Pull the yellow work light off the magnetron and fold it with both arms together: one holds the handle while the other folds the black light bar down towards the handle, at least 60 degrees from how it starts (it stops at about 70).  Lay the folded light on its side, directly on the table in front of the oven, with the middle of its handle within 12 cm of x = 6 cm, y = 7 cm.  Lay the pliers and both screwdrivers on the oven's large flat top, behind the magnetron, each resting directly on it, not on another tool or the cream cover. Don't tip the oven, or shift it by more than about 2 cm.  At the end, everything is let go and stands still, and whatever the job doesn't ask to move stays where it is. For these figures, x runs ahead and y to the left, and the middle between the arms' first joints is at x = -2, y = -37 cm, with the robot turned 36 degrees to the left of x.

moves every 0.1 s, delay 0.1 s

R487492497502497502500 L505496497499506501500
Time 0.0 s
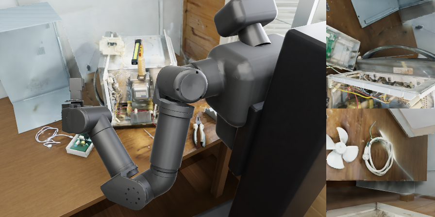C539 R603674528451561562580502560108e645657413 L424670459497558582600501503109e486655356

R474484493503493503500 L511492495497512501500
R459475489504489505500 L513489491496518502500
R452470489506488505500 L516487489495521503500
R449468488507488506500 L515487487494521503500
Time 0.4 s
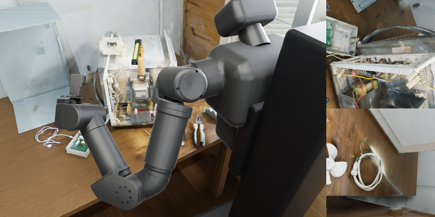C539 R591667525442555560573503568108e645658415 L429666457512561579598503482109e480650353

R449468487506487506500e505502517 L516486488495522503500
R449469487506487506500e506502524 L516486488495522503500
R451471488506488504500 L516486488495521503500
R447473486505487504500 L516486489495521503500
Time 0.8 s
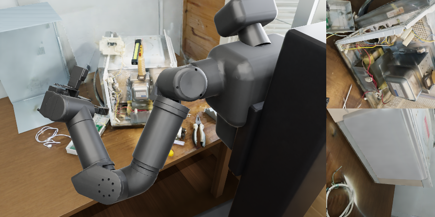C539 R571655520428545552560503580108e645659421 L437660452534567566587504452109e470641349

R445473486504486504500 L517486489495522503500e474469494
R445477485503487503492 L517486489495522503500e473465494
R444478485503487502492 L516488487494522504500
R443481483503487501484e482501550 L514489489495520503500
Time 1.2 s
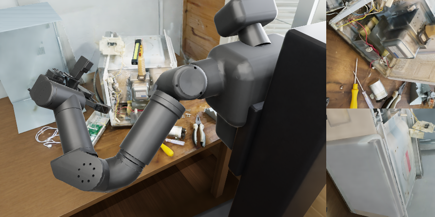C539 R549646514418540540544501590105e640662436 L445654447549572548567503426109e460630348

R443483484502487501488e478498549 L513488491496518502500e481471502
R444487484501487500483 L511491493497514502500e483470500
R443488484501487500488 L508494493496511502500
R442488482501487499483 L505497496498506501500
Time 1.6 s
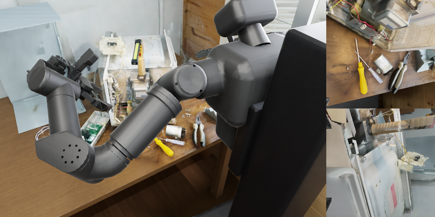C539 R527640508412539525528500596087e630661455 L450650444557576531547501412109e454620349

R443489482500488499488
R448489483500489499485 Le497484495
R453491484500490499490e473485529 Le496481495
R463493488501492500490e482486524 L499502498
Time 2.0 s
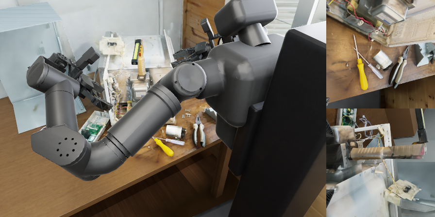C539 R505637501409541511512500599070e615658468 L451649443557577529544501410109e452616349

R472494494501494500494
R485498496500496499500
R494497498 Le497490498
Le497490499
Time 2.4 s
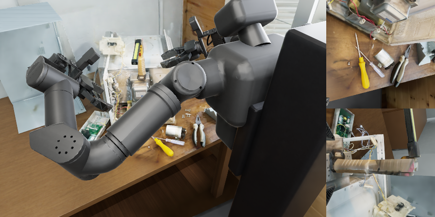C539 R496635498409541504505500600063e610654474 L451649443557577528544500410109e452614348

hold
hold
hold
hold
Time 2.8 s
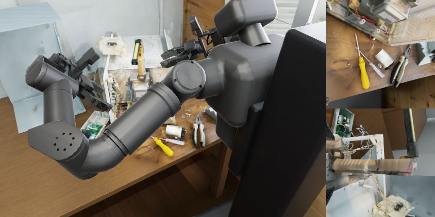C539 R496635498409541504504500600063e610654475 L451649443557577528544500410109e451613348

hold
hold
hold
hold
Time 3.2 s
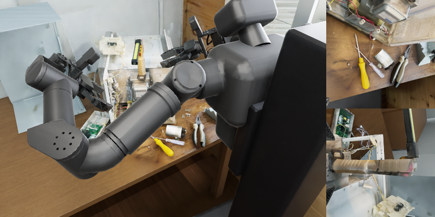C539 R496635498409541504504500600063e609653475 L451649443557577528544500410109e451612348

R487506501
R473512502
R464517503
R461518503 Le498490499
R466516502e491492509 Le498488498
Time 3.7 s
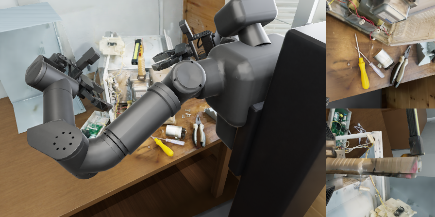C539 R485640499409541504504500600063e606653475 L451649443557577529544501410109e451612348

R472512501e494491511 L499501498
R481510504
R484509502
R490504501500500500460
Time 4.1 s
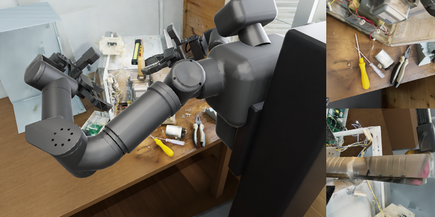C539 R474645500409541503504500600063e602650478 L450649443557577528544500410109e451610347

R496500501500500500460e501497504 Le498493499
R499498502501501501460e503497504 Le498493500
R501500503501501500465
R501500501500500500471
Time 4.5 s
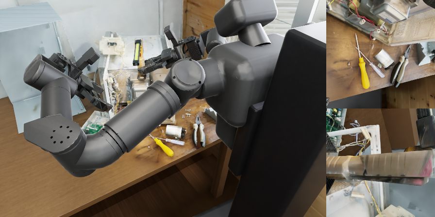C539 R472645500409541504504500600030e601650478 L450649443557577528544500410109e451608347

R501500501500500500471
R501500501500500500471
R500497501
R499493501
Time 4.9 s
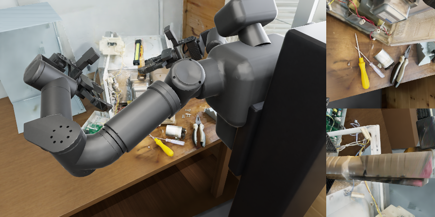C539 R472645500409541504504500600030e601649479 L450649443557577528544500410109e451608347

R498490501
R497487500e500491510
R498484500e502490513
R498482501 Le498492500
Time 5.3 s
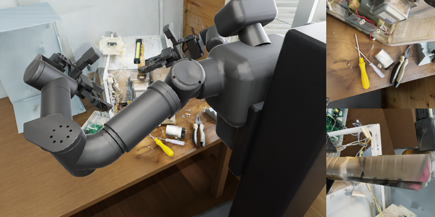C539 R472645500410543504505501600030e601648481 L450649443557577528544500410109e451608347

R498480501 Le498491499
R499481501
R496470500503499504490e500485516 L504489504497496494492
R495462500506497506490e504479521 L508477509495492488492
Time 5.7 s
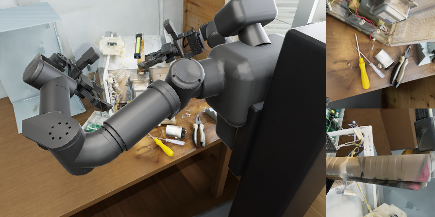C539 R472638499409542503503500600030e600644484 L451648443558576528545498411108e450606347

R489468505513493509490 L509465514495490485483
R482475502518489513490 L510458516494488482486
R481486501520489513490 L511456517493487481480
R481489501519489512490 L511456517493487481485
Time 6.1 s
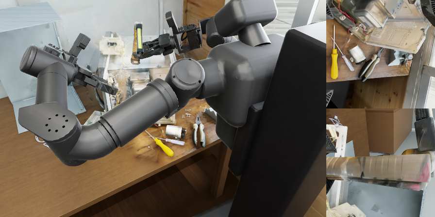C539 R466625500404527499494480598030e605638491 L456634448571563532556477420092e447603351

R480489501518488512490 L510457517493487482480
R480487502519488513490 L510457518493487482486
R482488502517490512490 L509460516494488483482
R482489501515491511490 L508464514494489485488
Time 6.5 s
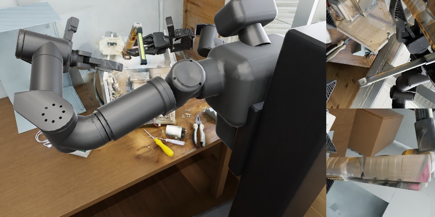C539 R459620501401510487484453587030e605636493 L461616455580545540560453435070e443599356

R485489501512492509490 L506472512495491488487
R488491501509494507490e485488505 L505478510497493491492
R494493501505497504490e492490505 L502489505498496495495
R497496500 L500496502
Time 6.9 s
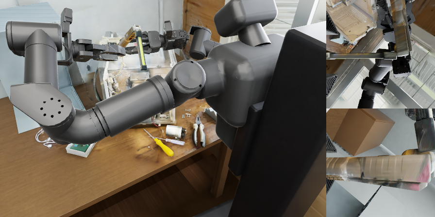C539 R454617501402502478482438576030e599633494 L463606459581534547558439446057e442597359

R499496499
R499496498
R499496498
R499496498
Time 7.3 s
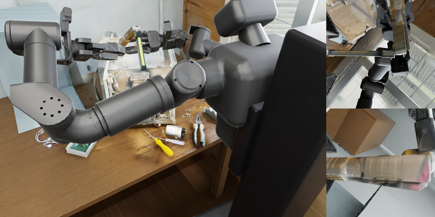C539 R453617501402502478481437575030e599632494 L463605459581534548558439446056e441596360

R500497499
R500498499
hold
hold
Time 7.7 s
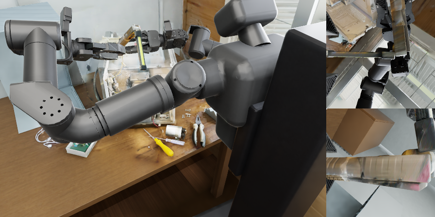C539 R453616501403502478482437575030e599632494 L463605459581534548558438446056e441596360

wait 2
L512505507501499500495
L524511514502498499495
L518510508
L518510508500500498493
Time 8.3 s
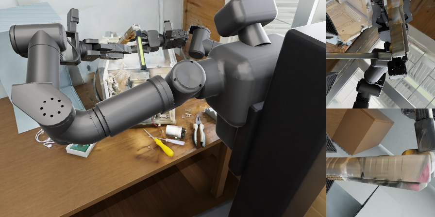C539 R453616501403502478482437575030e599632494 L468607463580533550558439446052e442597359

L525512514501499498494
L519511508500500499495
L515510507501501501488
L516510512503501502489
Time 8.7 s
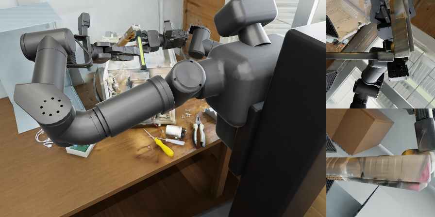C539 R453616501403502478482437575030e599632494 L476611467580531551558440446045e442598359

L510513510507504505488
L498513508512506508492
L493511508514506508493
L493511509514506508495
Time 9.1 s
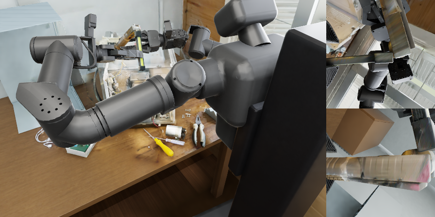C539 R453616501403502478482437575030e599632494 L477614472580531551560454435033e442598360

L492510509514506509494
L491510510513505509500
L491508511513505509494
L491508511514506509500
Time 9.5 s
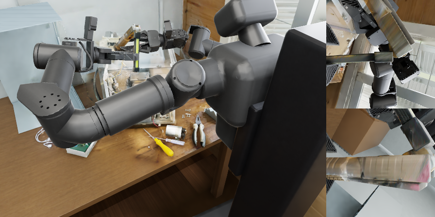C539 R453616501403502478482437575030e599632494 L473617476580531551559478422027e441598361

L491506511514506509494
L490506511513506509495
L490505512513506509493
L489504512513505509494
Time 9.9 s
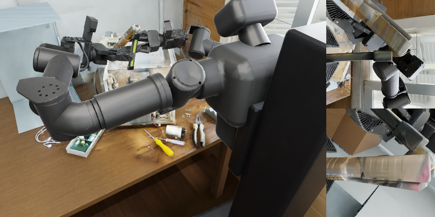C539 R453616501403502478482437575030e599632494 L470618481580531551553503415021e439596365

L490503512513505509491
L491502512513505509493
L495503508507503505495
L496502506505502504500
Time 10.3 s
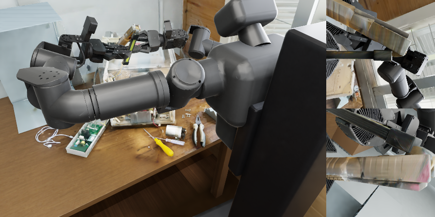C539 R453616501403502478482437575030e599632494 L466618486580531551545526414013e437592372

L495501506507503505500
L496501505505502504500
L497502505504501503495
L497501504505501503495
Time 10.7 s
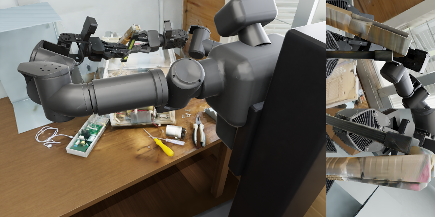C539 R453616501403502478482437575030e599632494 L465618488580531551540536415012e436591376

L497501505504502503500
L498501503502501502490
L498501503503501502490
L497500504504501503490
